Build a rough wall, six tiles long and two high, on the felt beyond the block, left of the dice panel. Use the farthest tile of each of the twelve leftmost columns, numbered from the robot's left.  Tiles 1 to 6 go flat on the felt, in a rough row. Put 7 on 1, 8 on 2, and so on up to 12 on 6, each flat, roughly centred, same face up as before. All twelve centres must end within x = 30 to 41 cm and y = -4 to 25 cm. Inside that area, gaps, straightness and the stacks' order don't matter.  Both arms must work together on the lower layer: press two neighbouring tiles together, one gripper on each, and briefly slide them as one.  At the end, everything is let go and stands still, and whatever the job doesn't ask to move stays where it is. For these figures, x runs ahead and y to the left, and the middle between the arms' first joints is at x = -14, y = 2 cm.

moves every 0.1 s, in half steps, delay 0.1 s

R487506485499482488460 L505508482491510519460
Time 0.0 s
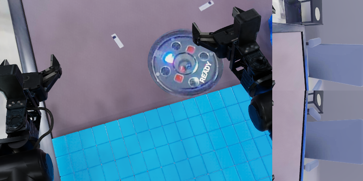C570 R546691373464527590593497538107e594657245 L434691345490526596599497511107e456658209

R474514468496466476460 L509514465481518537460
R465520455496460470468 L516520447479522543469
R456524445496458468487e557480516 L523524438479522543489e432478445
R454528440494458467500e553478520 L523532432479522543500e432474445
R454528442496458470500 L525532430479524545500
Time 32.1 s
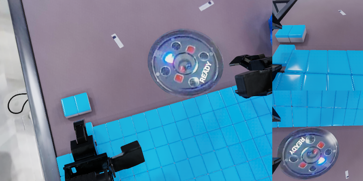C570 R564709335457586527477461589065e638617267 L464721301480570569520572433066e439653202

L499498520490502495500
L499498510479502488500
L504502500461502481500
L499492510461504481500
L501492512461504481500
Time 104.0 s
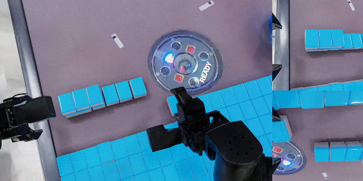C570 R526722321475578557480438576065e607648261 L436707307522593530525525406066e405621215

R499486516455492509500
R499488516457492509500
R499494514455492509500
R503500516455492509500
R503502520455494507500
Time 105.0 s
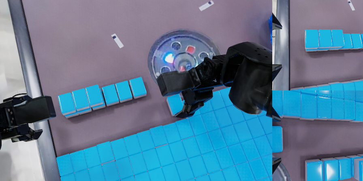C570 R525724321461591489471499596065e606640276 L436707307522593530525525406066e405621215

hold
R498508500
R500516500
R500520498500498498500
R500516496
R500514498
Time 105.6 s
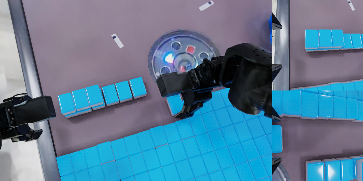C570 R525726321461591488471500596065e604640276 L436707307522593530525525406066e405621215

R502514502
R500512500
R500506500500500500472
R500502500500500500472
R500502500500500500482
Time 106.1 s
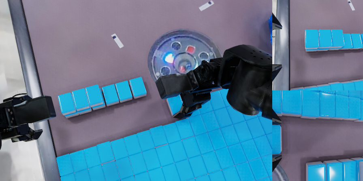C570 R525728321461591488471500596056e603641276 L436707307522593530525525406066e405621215

R500502500500500500488
R500502500500500500488
R500502500500500500488
R500494498
R498486498
R498488498
R500494502
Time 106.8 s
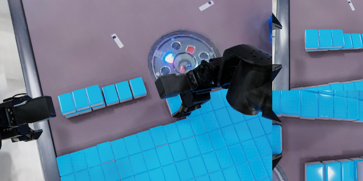C570 R524727321461591488470500596051e603641276 L436707307522593530525525406066e405621215

hold
hold
hold
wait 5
R472484504
R445466508502500500490
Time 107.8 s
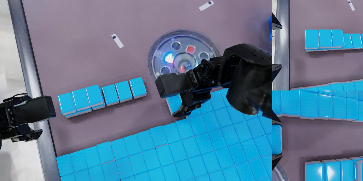C570 R524726321461591488471500596051e602640277 L436707307522593530525525406066e405621215

R409456513506498502490
R395458514506498502490
R387468514
R391480516504500502490
R391492516
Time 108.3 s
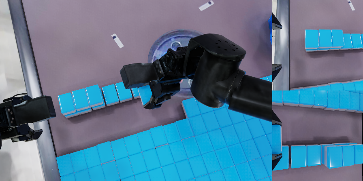C570 R502718325460591491471497596051e587641281 L436707307522593530525525406066e405621215

R391500516504500502490
R407506513
R425512510504500500490
R458516505
R480514499
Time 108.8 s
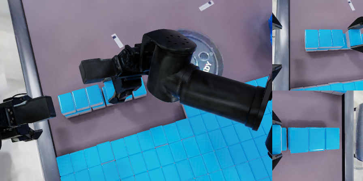C570 R480719328459591493473495596051e565638283 L436707307522593530525525406066e405621215

R496514500e491490507
R496512498e495490510
R500506502
hold
hold
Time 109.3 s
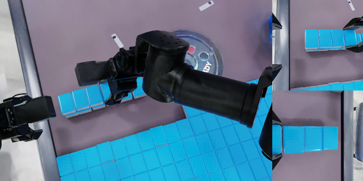C570 R478721328459591494473494596051e562636284 L436707307522593530525525406066e405621215

hold
R500502500502498500516
R500502500502498500516
R502502500500500500512
hold
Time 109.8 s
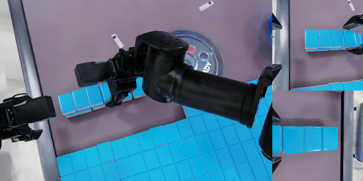C570 R478721328459591494472494596062e562636284 L436707307522593530525525406066e405621215

hold
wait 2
R500490502514504497500
R500482502527506494500
R525480486531504494500
R555484482531504494500
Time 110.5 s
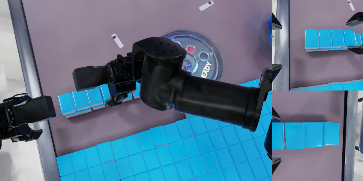C570 R479720330461592505475484596065e564638283 L436707307522593530525525406066e405621215

R588494476529504494500
R602496474529504494500
R612502472529506494500
R611506470529506494500
R611510468529506492500
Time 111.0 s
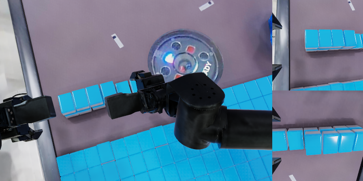C570 R503715327468587538479455587065e590644277 L436707307522593530525525406066e405621215

R611512468527506492500e585500460
R611512468527506492500e581496456
R612510472529506492500
R594512471527506494500
R578514474527508492500
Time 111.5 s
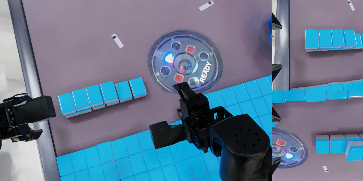C570 R527715323474575561481434573065e609644267 L436707307522593530525525406066e405621215

R540510481514504495500
R511512483
R502502496
hold
hold
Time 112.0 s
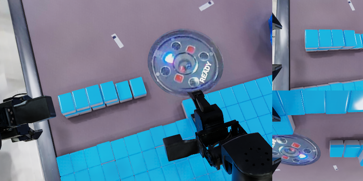C570 R537717320479568570481426565065e614645260 L436707307522593530525525406066e405621215

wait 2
R498508498
R496516496
R498514496
R500510498
R500510500
R500510502
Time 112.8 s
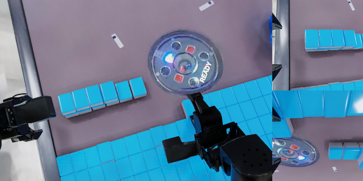C570 R537719320478567571481426564065e613646260 L436707307522593530525525406066e405621215

R500510502
R497510508
R497510512
R497510510
R497508512488500499500
